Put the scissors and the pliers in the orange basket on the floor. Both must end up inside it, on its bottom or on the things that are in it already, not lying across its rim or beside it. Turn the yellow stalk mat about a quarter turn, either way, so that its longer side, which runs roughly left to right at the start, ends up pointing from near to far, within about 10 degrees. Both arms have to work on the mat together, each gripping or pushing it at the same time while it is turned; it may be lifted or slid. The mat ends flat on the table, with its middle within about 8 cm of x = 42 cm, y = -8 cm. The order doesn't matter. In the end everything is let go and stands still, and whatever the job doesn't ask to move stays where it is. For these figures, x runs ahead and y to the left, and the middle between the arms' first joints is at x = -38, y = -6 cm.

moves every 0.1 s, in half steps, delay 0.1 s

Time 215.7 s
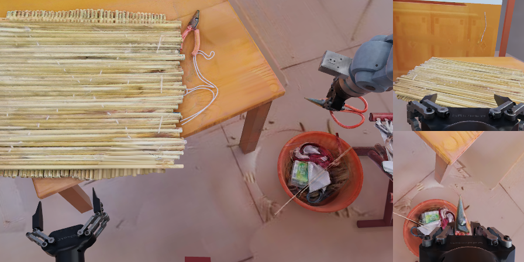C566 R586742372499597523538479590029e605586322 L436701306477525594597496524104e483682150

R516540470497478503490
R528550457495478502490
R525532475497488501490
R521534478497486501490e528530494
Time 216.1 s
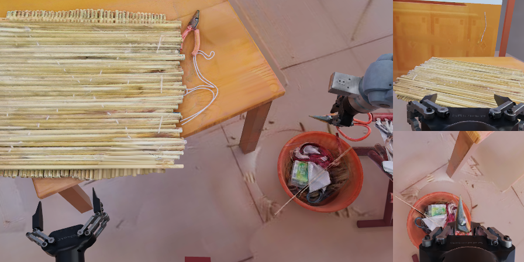C566 R590750365495598520526482595029e610591321 L436701306477525594597496524104e483682150

R519544473497478501490e530538495
R524554460497478501490
R513532479497486501490
R514534482497486501490
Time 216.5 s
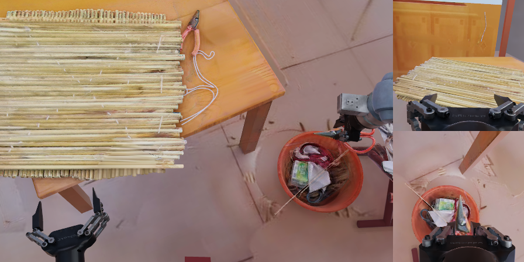C566 R593758358491598517512484598029e614598321 L436701306477525594597496524104e483682150

R519546475499478502490e513540501
R524558462497476501490e515550500
R514536480497488501490
R510536487497486501490
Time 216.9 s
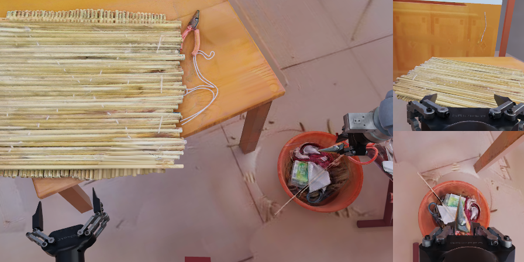C566 R597767351488598513498487599029e615605322 L436701306477525594597496524104e483682150

R510548480499478502490
R520560467497476501490
R514538482498486499490
R513538490500486500490e497536501
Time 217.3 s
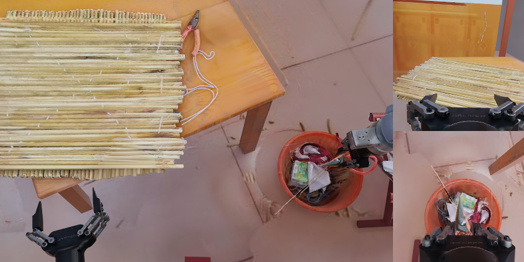C566 R600777345485599509485489598029e613613323 L436701306477525594597496524104e483682150

R510552487499478502490e496552500
R517564472497476501490
R511540487498486499490
R507540492497486501490
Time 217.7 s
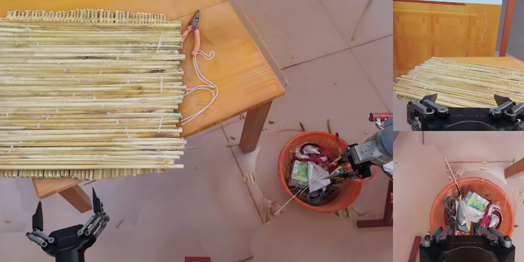C566 R602786340484599505471490595029e611623324 L436701306477525594597496524104e483682150

R506556491499478504490
R514570482497474501490
R511544494500486500490
R505540504500486500490
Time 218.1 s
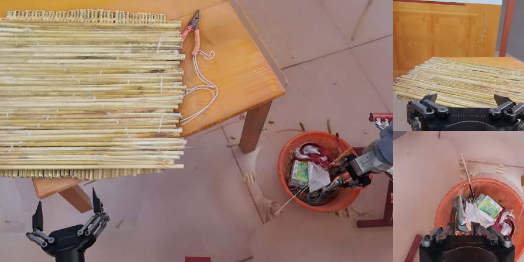C566 R604797336482598500458492590029e606634324 L436701306477525594597496524104e483682150

R502548505499482502490
R502552501499482502490e489560485
R506542502500486500490e496548483
R504532506500490500490
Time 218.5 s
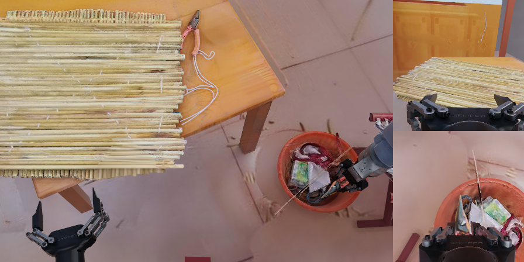C566 R604806335481598496448493585028e603644322 L436701306477525594597496524104e483682150

R499526508500492500490
R499522508500492500490
R500518506500494500490
R500516506500494500490
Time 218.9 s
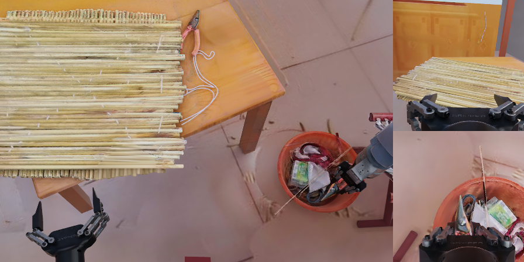C566 R605811335481598494443494582028e601650320 L436701306477525594597496524104e483682150

R498514506
R497516507502494501490
R498514506
R498508506e508512490
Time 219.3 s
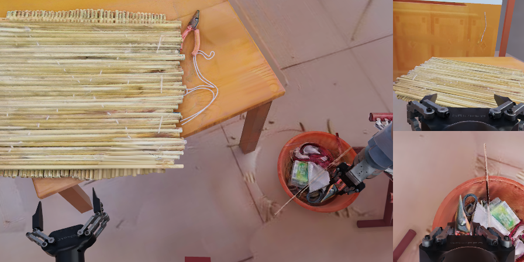C566 R605814335482598493440494580028e600654319 L436701306477525594597496524104e483682150

R497502507e509504493
R499500508
R500500506
R500500506
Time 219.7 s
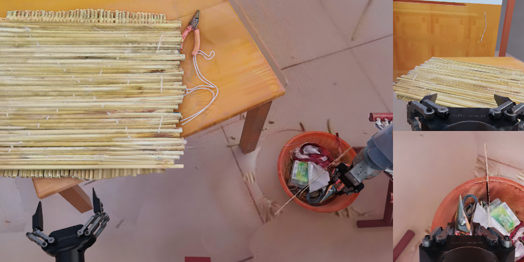C566 R604815335481598493439494579028e601655318 L436701306477525594597496524104e483682150

R500500506
R500500504
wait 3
R498516506
R494528510
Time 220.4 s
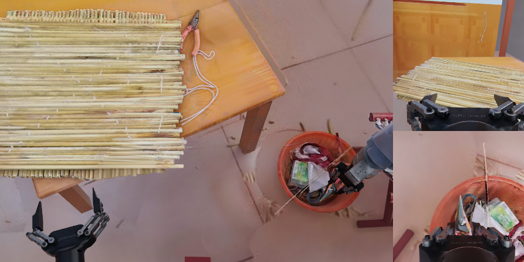C566 R605815336481598494440493579028e601656317 L436701306477525594597496524104e483682150

R493522508
R497518507
R500518504
R496520500
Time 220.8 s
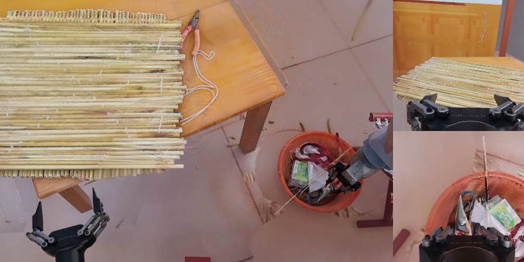C566 R604820337481598494440493579028e599662314 L436701306477525594597496524104e483682150

R496516500
R497512501
R497512501e507520483
R497512501e506522479
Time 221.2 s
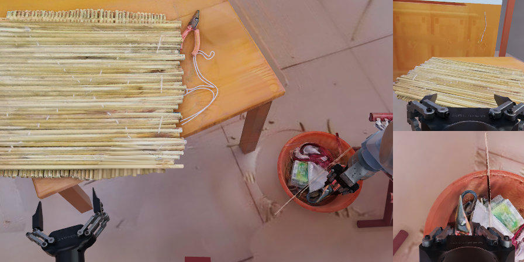C566 R604823337482598494439494579028e598666311 L436701306477525594597496524104e483682150

R497512503
R499506502499498502516
R497504501500498500516
R497500501500500500513
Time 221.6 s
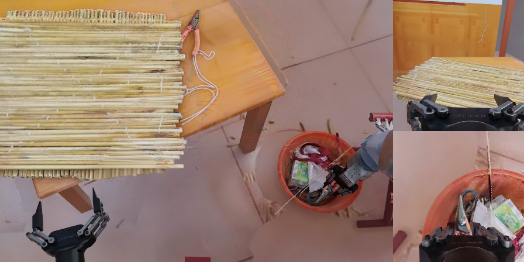C566 R604825337481598494439493579034e599669309 L436701306477525594597496524104e483682150

R496500500500500500505
R494500500
R496500500
R496500500
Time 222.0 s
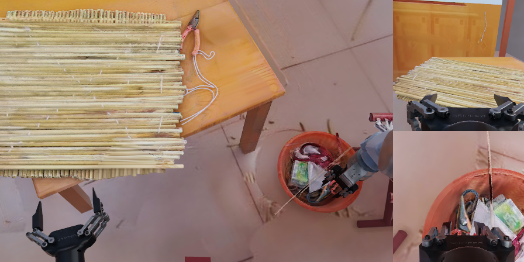C566 R604825337481598494439494579043e599669308 L436701306477525594597496524104e483682150

hold
hold
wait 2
R502476501501508503500
R504454500503516503500
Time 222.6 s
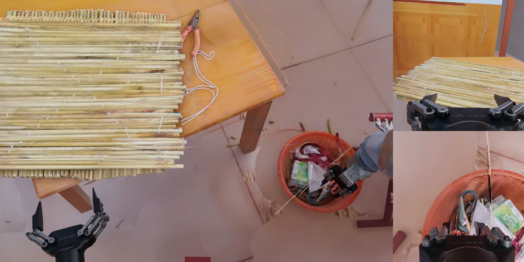C566 R603824337481598494440493580043e600667310 L436701306477525594597496524104e483682150

R508420497505528504500
R499398491505536509500
R485388494504538510500e595370510
R476388501504538510500e596382486
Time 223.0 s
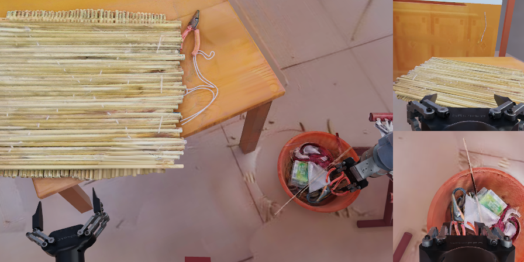C566 R607807339478598504458487590043e612646316 L436701306477525594597496524104e483682150

R457388515506538511500
R453392522506536511500
R447394524508536512500
R450396528509538510500e576436438
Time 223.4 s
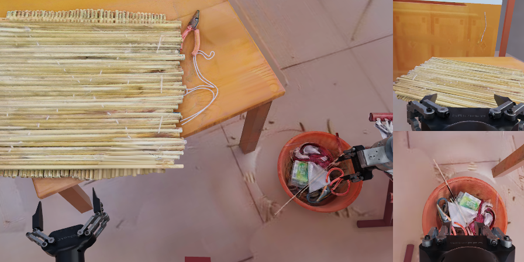C566 R602785344476596516485480597043e629626311 L436701306477525594597496524104e483682150

R444398532507538509500e570454431
R439400540508536512500
R435400545510536513500
R440404543509536510500
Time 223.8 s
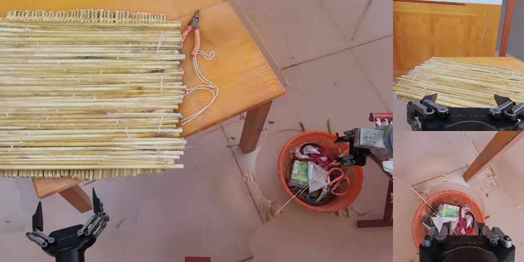C566 R594765351478593528513474596043e642616299 L436701306477525594597496524104e483682150

R435404543509536510500
R437402546509536510500
R437406546510534508500
R436408548512534509500
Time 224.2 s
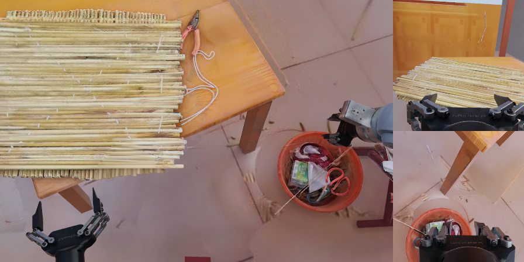C566 R583746360483590540541470586043e646613293 L436701306477525594597496524104e483682150

R429414549510534508500e490504515
R424418550510534508500
R420428550509534510500
R422438549507534509500
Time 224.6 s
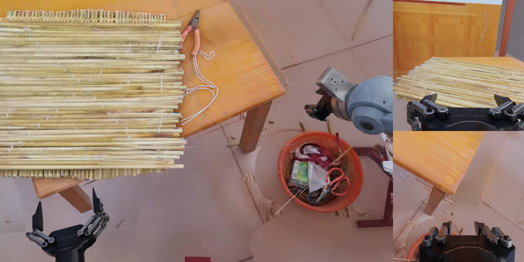C566 R570729371490586550565467569043e643613297 L436701306477525594597496524104e483682150

R430452545503528508500
R439464540503524510500
R449468542503524510500
R448474539501524509496
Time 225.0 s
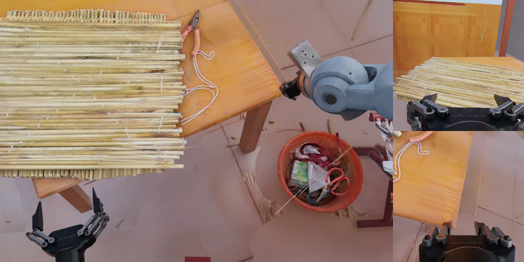C566 R556720379496585553580471553043e633613308 L436701306477525594597496524104e483682150

R444476542500524511500e442490548
R445480541500524511500e441490545
R447480546503524508500
R444486544503526510500
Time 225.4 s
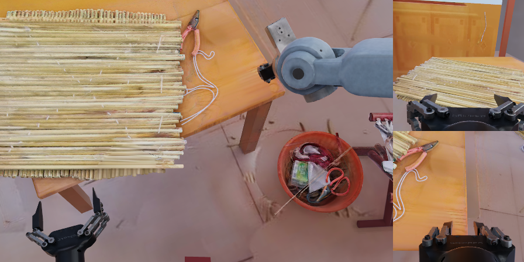C566 R544715386499585553590477538040e622612318 L436701306477525594597496524104e483682150

R443490542500524511500
R446494543501524509500
R446494545501526509500
R443498540500526511500
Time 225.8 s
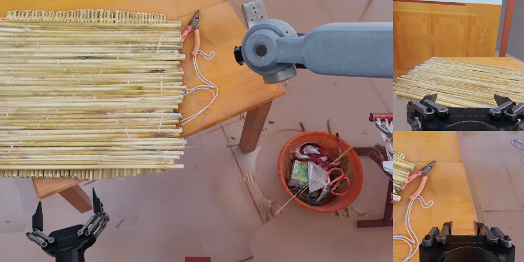C566 R532713394502585553596484522040e609614325 L436701306477525594597496524104e483682150

R446498545502526512500e437532522
R446502545500526511500e434536519
R447506541498526510500
R447506546501526509500
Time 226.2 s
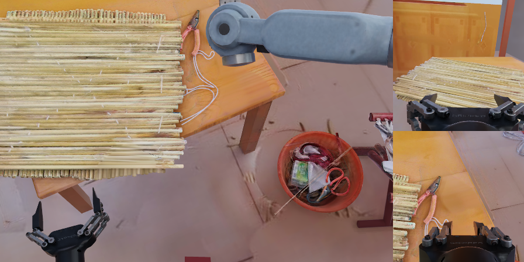C566 R519712402505585552600491505040e595619330 L436701306477525594597496524104e483682150

R450510549501528509500
R454512546500528511500
R462518547500526511500
R472522545499522508500
